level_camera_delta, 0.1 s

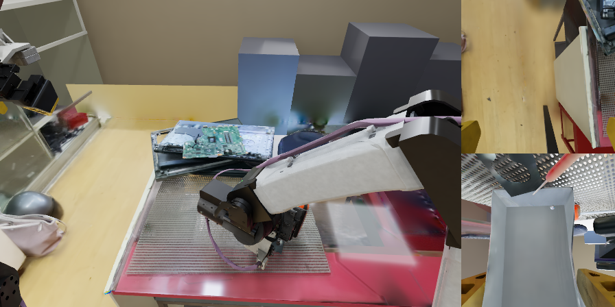R 117 438 370, 48 55 68, -82 1 57, 59. L -396 219 428, 5 90 43, 100 -1 -9, 94. Camera 525, 0 61 79, 100 0 0

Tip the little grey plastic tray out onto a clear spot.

R500499501499500500497
